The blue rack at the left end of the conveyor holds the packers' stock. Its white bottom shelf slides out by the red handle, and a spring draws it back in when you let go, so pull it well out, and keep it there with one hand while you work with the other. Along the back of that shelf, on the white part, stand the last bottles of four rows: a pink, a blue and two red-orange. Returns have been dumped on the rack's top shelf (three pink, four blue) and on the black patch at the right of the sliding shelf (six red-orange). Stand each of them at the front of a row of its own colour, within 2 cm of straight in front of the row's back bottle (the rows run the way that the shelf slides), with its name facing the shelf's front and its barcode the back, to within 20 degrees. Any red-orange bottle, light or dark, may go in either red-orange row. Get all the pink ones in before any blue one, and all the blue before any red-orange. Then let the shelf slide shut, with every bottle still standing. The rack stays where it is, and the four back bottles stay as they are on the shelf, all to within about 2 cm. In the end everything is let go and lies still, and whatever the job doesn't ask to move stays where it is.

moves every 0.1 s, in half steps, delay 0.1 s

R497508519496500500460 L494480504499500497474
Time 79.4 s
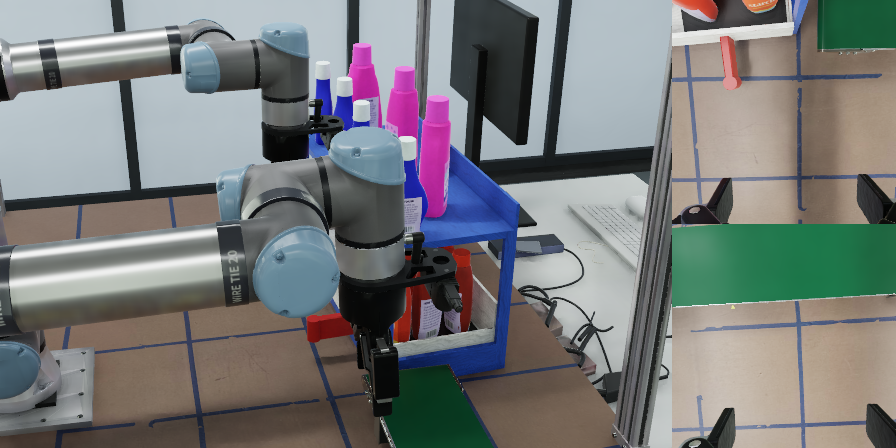C527 R509668468504600505517504402088 L476671590498600500521501402088

R495514538490500497460 L489460508500500496474
R491530580491500496460 L484426537501500485474
R486542618494498495490 L481398564505498473490
R480554656497498492466 L481374605507498459483
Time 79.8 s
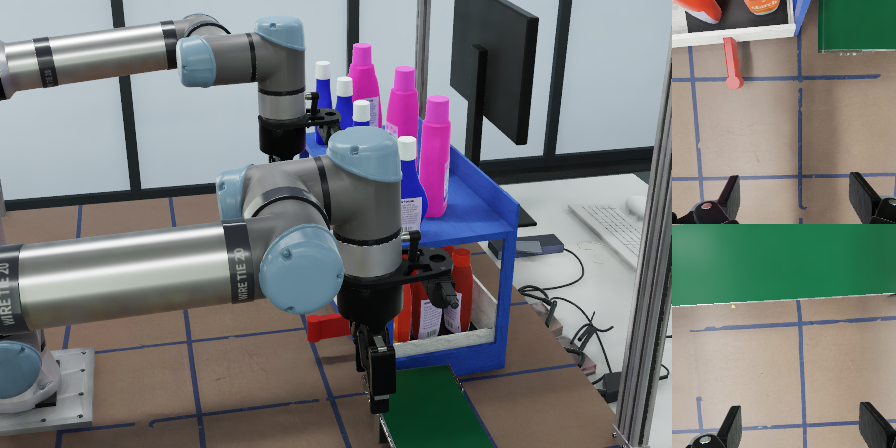C527 R508670472505600502517502402073 L475667591500600500521500402071

R476566682500498491480 L482358634511496447500
R471572700501498489494 L482348656515496438500
R468576710501496489500 L482344670515494434500
R468578715502496487500 L481340676519494431500
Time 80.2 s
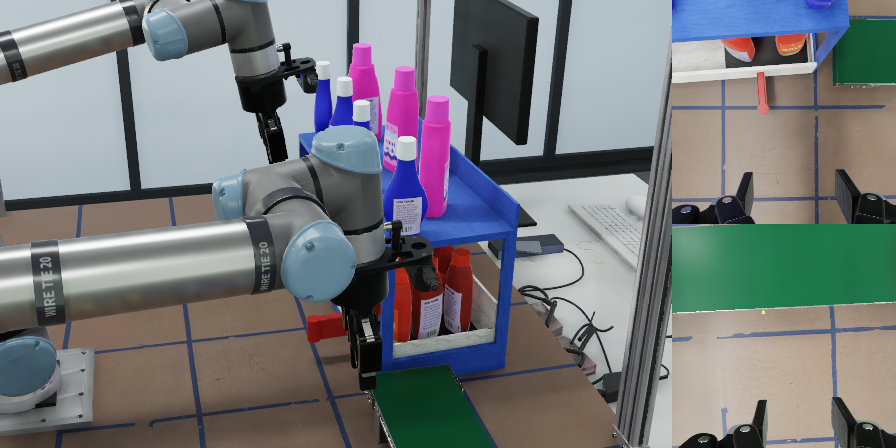C527 R506677492508600502518500402047 L473651606520598504522499403061

R469576717502496487500 L481338681520494429500
R470576720502496487500 L481336681520494429500
R470574720502496487500 L480336682520494429500
R472574721502496487500 L481342672519494436500
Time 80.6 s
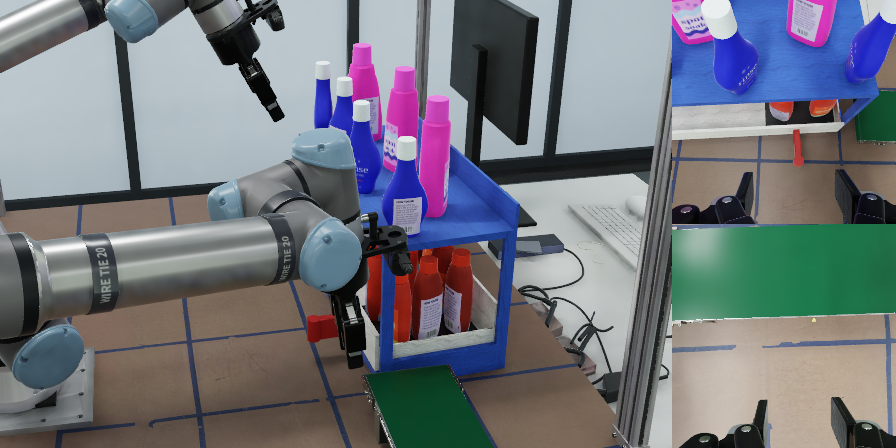C527 R502687518513599502520500402046 L471632627547588511525499403061

R472574721504496487500 L481350663518494442500
R472574721504494487500 L484374635514494458500
R472574721504494487500 L485392611511496470500
R472574721504494488500 L489426575507498481500
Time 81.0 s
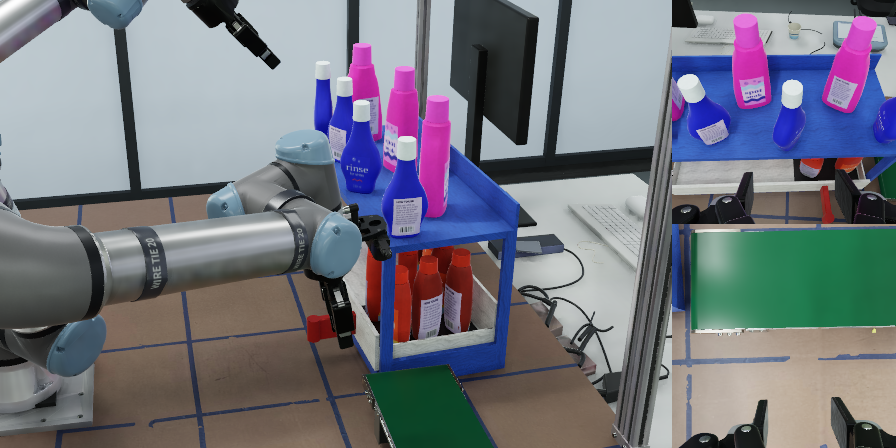C527 R499696544518598504521500402046 L469615647566573518528499404061

R474574722504494488500 L492454547505500489500
R474574722504494488500 L496474525
R474574722504494488500 L498486513
R475572720504494487500 L499492506
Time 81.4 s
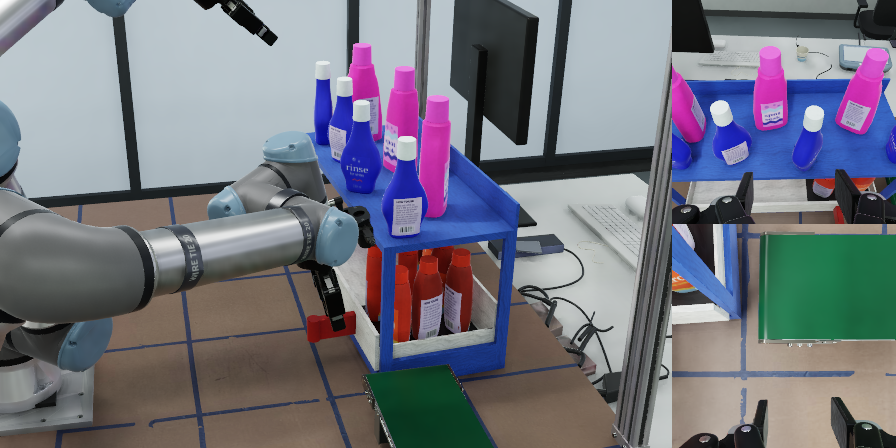C527 R496704570522597505524500403046 L468608654570568520528500404061

R474572717503494486500 L501496503
R476570703502494487500
R479568689503496490500
R484564662502496492500
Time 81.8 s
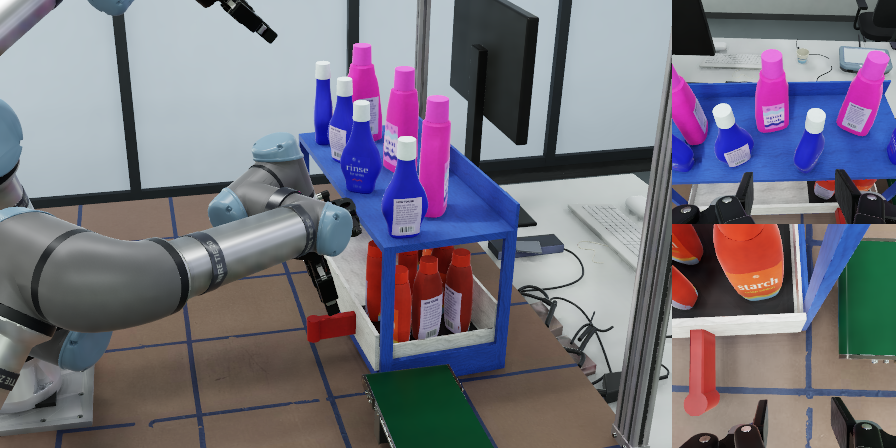C527 R494713596528596507526500403046 L468607654570568520528500404061

R488562640502496492500
R493558608503498495500
R497552586
R498538557
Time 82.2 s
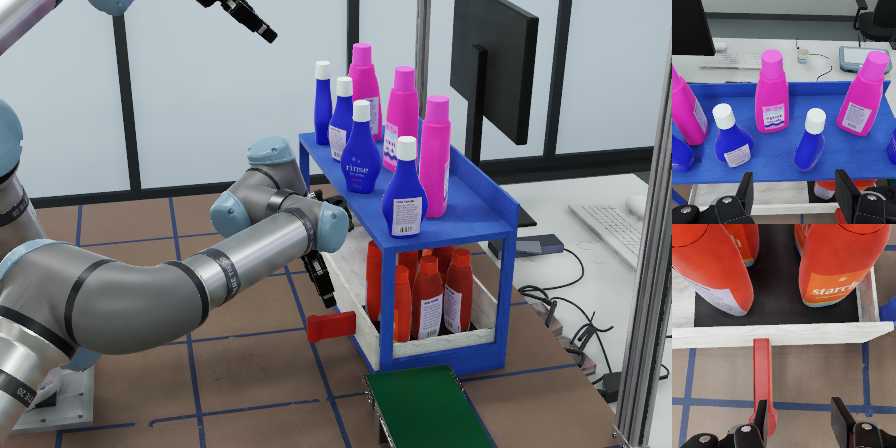C527 R493720614530595509528500404046 L468607654570568520528500404061

R500526536
R499514520
R499508511
R497504505
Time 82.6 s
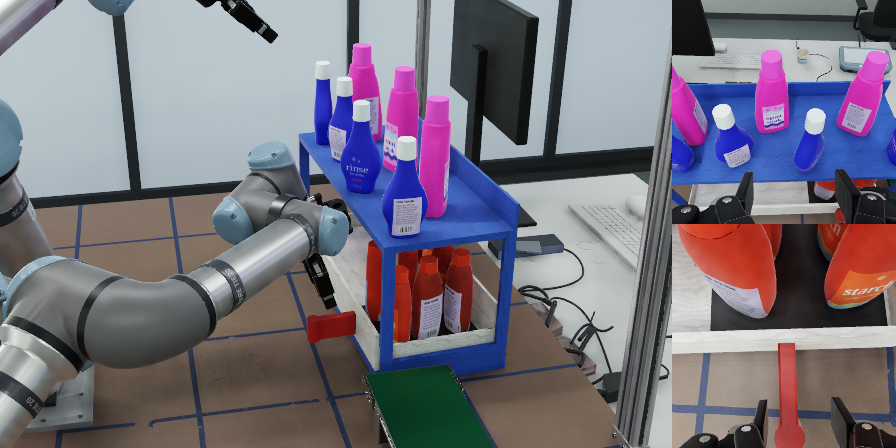C527 R493724619531595509528500404046 L468607654570568520528500404061

R498502504
hold
hold
hold
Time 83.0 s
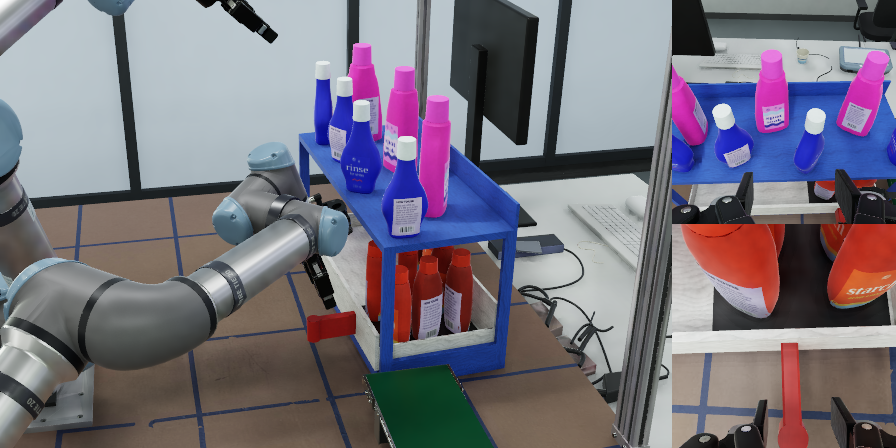C527 R493724620531595509528500404046 L468607654570568520528500404061

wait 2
R504524502
R505546503
R511574505
R515596505
R519594507
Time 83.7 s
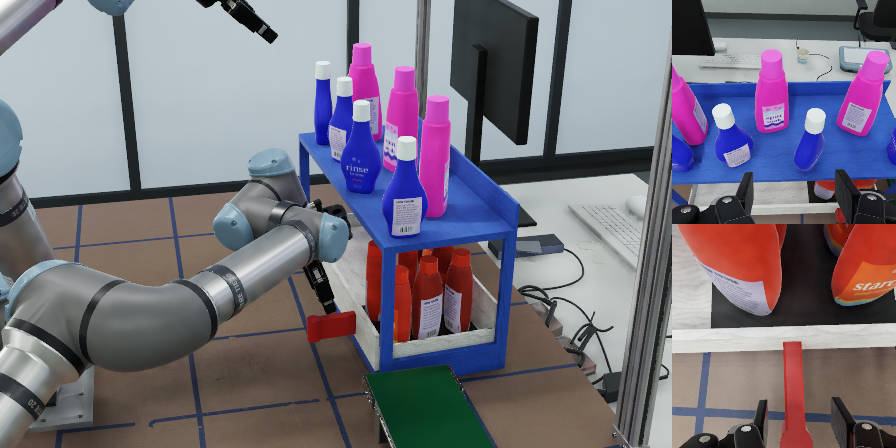C527 R493729620531595509528500404046 L468607654570568520528500404061

R521588506
R513560502500500500460
R501536498500500500460
R497518496500500500460
